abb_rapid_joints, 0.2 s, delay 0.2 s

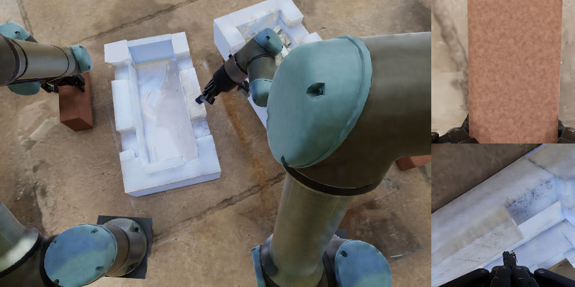R joints 97 -60 114 -139 -50 -68, 473 89 175, -17 63 -75, -93 15 34, 0. L joints 109 -48 101 -144 -90 183, 543 608 71, 0 0 -100, 29 -96 0, 77. Camera 75 0 925, 31 3 -95, 5 -100 -2
T_ROB_R: MoveAbsJ [97.3,-59.8,114.3,-138.7,-49.8,-68.2], vmax, fine, tool0;
T_ROB_R: g_MoveTo 0.0;
T_ROB_L: MoveAbsJ [108.6,-47.6,100.7,-143.5,-89.7,182.7], vmax, fine, tool0;
T_ROB_L: g_MoveTo 76.9;

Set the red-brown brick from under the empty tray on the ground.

T_ROB_R: g_MoveTo 0.4;
T_ROB_L: MoveAbsJ [108.5,-47.2,100.7,-144.0,-89.6,182.7], vmax, fine, tool0;
T_ROB_L: g_MoveTo 37.2;
